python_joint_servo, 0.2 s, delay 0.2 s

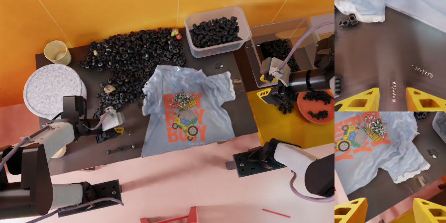R joints -27 70 58 -77 -39 -87, 214 -302 184, 30 55 -78, 87 -49 -1, 46. L joints -7 93 31 -16 43 73, 228 173 14, 8 -69 -72, -99 -11 0, 26. Camera 19 37 834, 26 -6 -96, -20 -98 0
right.servo_j([-0.475, 1.214, 1.011, -1.343, -0.676, -1.512])
right.gripper.move(0.046)
left.servo_j([-0.115, 1.621, 0.536, -0.282, 0.752, 1.266])
left.gripper.move(0.026)

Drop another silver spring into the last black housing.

left.servo_j([-0.114, 1.636, 0.535, -0.278, 0.754, 1.267])
